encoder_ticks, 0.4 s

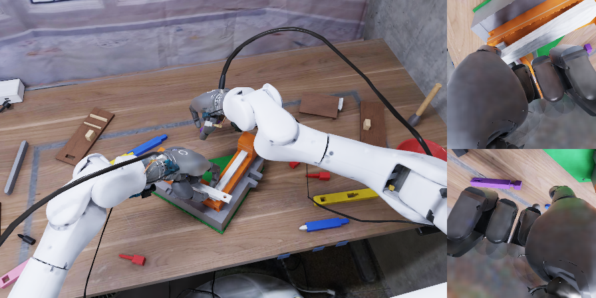R joints -9 -29 -64 -102 -38 -45 47, 611 25 141, 0 13 -99, -100 1 1, 25, tips -31 -140 247, -30 -176 249, -8 -135 151, 11 -139 143, 32 -146 135. L joints 44 42 24 -113 31 -18 -53, 436 36 132, -21 -27 -94, 81 -58 -2, 15, tips -19 155 237, -19 177 238, 0 141 147, 18 145 139, 35 150 128. Camera 48 86 883, 55 -12 -83, -21 -98 0
1948,1721,1323,889,1615,1533,2582,25,-31,-140,247,-30,-176,249,-8,-135,151,11,-139,143,32,-146,135,2544,2522,2322,760,2396,1839,1449,15,-19,155,237,-19,177,238,0,141,147,18,145,139,35,150,128

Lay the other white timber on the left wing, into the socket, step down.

1948,1721,1323,889,1615,1533,2582,25,-31,-140,247,-30,-176,249,-8,-135,151,11,-139,143,32,-146,135,2511,2511,2346,821,2391,1777,1471,0,-19,155,237,-19,177,238,0,141,147,18,145,138,35,150,128
